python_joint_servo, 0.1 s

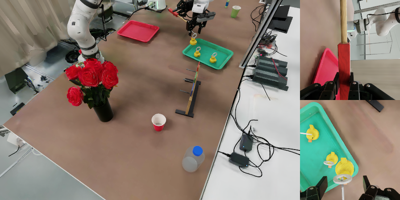R joints 35 39 -1 -72 0 110 75, 595 -101 215, -1 -1 -100, -63 -78 1, 68. L joints -10 27 -16 -114 -59 94 57, 352 103 217, -66 -71 -26, -26 -11 96, 21. Camera 860 -1144 865, -31 50 -81, 87 50 -3
right.servo_j([0.614, 0.675, -0.010, -1.264, 0.005, 1.926, 1.303])
right.gripper.move(0.068)
left.servo_j([-0.177, 0.471, -0.283, -1.981, -1.037, 1.644, 0.989])
left.gripper.move(0.021)

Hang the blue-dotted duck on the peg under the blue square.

right.servo_j([0.616, 0.694, -0.010, -1.266, -0.001, 1.958, 1.297])
left.gripper.move(0.000)
